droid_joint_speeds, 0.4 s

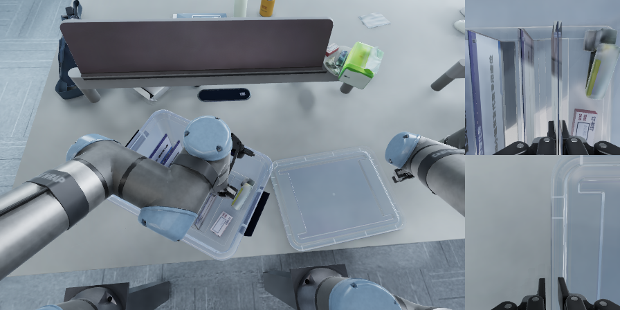R joints -117 -95 -130 -45 90 -214, 314 -609 61, 0 -1 -100, -13 99 -1, 15. L joints -121 -88 -125 -57 90 0, 289 -18 123, 0 0 -100, -51 -86 0, 7. Camera 107 -30 757, 41 -7 -91, -7 -100 4

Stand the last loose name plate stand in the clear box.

[0.00, -0.08, -0.03, 0.11, 0.00, 0.00, 0.82, -0.03, -0.02, 0.00, 0.01, 0.00, -0.03, 1.00]
